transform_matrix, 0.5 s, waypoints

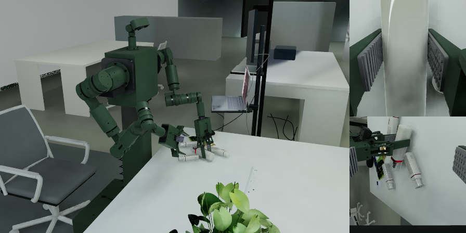R 387 -227 194, 23 79 -57, 2 -59 -81, 85. L 435 29 28, 19 -10 -98, -47 -88 0, 38. Camera 852 -1681 903, -32 88 -34, 94 34 0
right matrix: 0.972 0.022 0.234 0.387 -0.176 -0.590 0.788 -0.227 0.156 -0.807 -0.570 0.194; gripper: 0.085
left matrix: 0.861 -0.472 0.187 0.435 -0.462 -0.881 -0.097 0.029 0.211 -0.003 -0.978 0.028; gripper: 0.038

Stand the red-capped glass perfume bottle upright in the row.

right matrix: 0.974 0.020 0.224 0.403 -0.187 -0.481 0.857 -0.179 0.125 -0.877 -0.465 0.199
left matrix: 0.917 -0.381 0.121 0.448 -0.289 -0.840 -0.459 0.019 0.276 0.386 -0.880 0.111; gripper: 0.000
